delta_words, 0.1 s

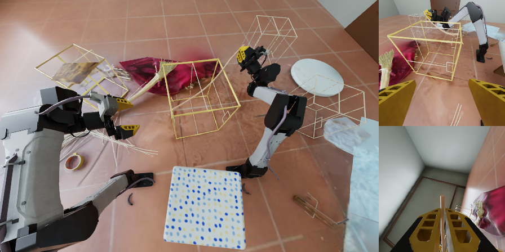R 274 359 558, -67 -37 64, -17 92 35, 5. L -204 371 184, 83 41 38, 43 -2 -90, 94. Camera 675, 3 93 36, 100 -3 0

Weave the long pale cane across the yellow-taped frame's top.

R left 2 up 1 near 25 tipaway 1 cw 5 tipleft 1 close 5 L right 0 tipaway 0
